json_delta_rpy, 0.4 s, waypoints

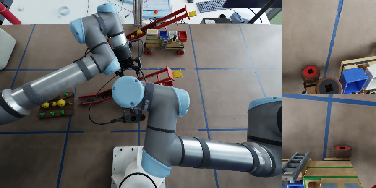R 357 27 143, 26 2 -97, -10 99 -1, 84. L 464 30 132, -59 -26 -77, 9 -96 26, 72. Camera 184 -5 699, 32 -2 -95, -3 -100 1

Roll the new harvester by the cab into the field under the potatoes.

{"right": {"position": {"x": -14.0, "y": -22.4, "z": 82.2}, "rotation": {"roll": 0.1, "pitch": 3.0, "yaw": 0.0}}, "left": {"position": {"x": -0.1, "y": 0.1, "z": -0.1}, "grip": 0.81}}
